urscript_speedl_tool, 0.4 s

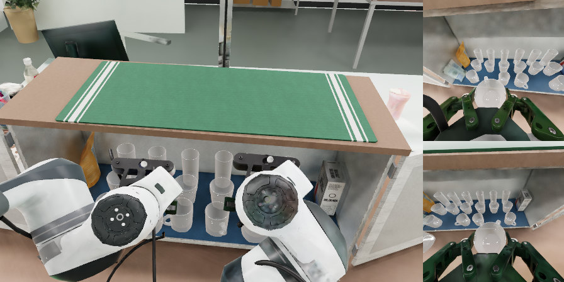R 117 580 510, 11 75 65, 99 -2 -14, 74. L -135 608 545, -4 71 70, 100 5 1, 74. Camera 903, 1 61 79, 100 -2 0

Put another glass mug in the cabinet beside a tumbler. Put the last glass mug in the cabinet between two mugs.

speedl(in_tool([-0.043, 0.004, 0.106, 0.01, -0.01, 0.01]), a=5) # right
rq_move(158) # right
speedl(in_tool([-0.032, -0.026, 0.111, -0.01, 0.00, -0.01]), a=5) # left
rq_move(157) # left
